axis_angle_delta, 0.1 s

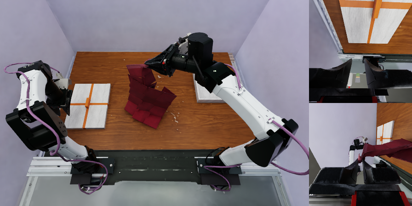R 309 32 391, 49 83 -27, -7 -27 -96, 12. L 220 440 147, -2 -1 -100, 2 -100 1, 41. Camera -118 20 844, 49 -1 -87, 0 -100 2

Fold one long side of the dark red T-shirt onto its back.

right position: -2.6 0.9 5.2; rotation: 0.36 -0.84 0.42 10.7; gripper: 0.0
left position: 0.0 0.0 0.0; gripper: 4.0
